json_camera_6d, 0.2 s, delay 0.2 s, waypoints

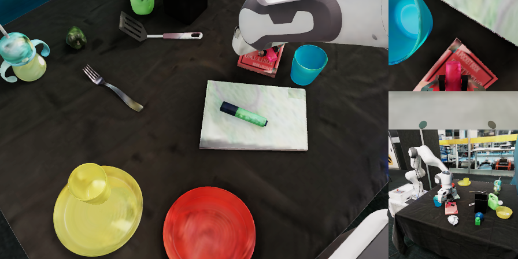R 191 -204 830, 4 45 89, -94 33 -13, 23. Camera 696, -1 -45 -89
{"arm": {"position": [0.191, -0.204, 0.830], "rotation": [0.352, 0.827, -0.438, -0.935, 0.330, -0.128], "gripper": 0.023}}

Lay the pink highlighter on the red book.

{"arm": {"position": [0.189, -0.208, 0.845], "rotation": [0.359, 0.831, -0.425, -0.933, 0.326, -0.150], "gripper": 0.000}}
